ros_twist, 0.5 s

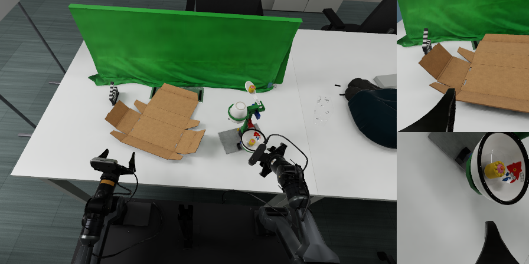R 226 -286 156, 65 4 -76, 68 -49 55, 37. L 185 299 155, 97 0 -23, -2 -100 -8, 100. Camera -167 -20 934, 52 2 -85, 7 -100 2

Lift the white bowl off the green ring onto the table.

right_twist: {linear: {x: 0.036, y: 0.024, z: -0.024}, angular: {x: -0.31, y: 0.32, z: 0.53}}
right_gripper: {position: 0.036}
left_twist: {linear: {x: 0.000, y: 0.000, z: 0.000}, angular: {x: 0.00, y: 0.00, z: 0.00}}
left_gripper: {position: 0.100}
